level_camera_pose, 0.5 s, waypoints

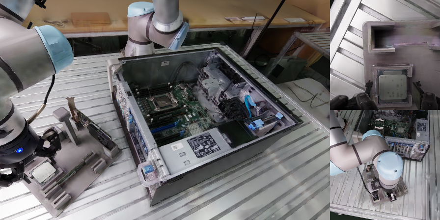R -243 453 164, 0 100 0, 59 0 81, 57. Camera 495, 11 74 66, 99 -15 0
R439613291500600500559500581057

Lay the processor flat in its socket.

R439617291500600500559500581057
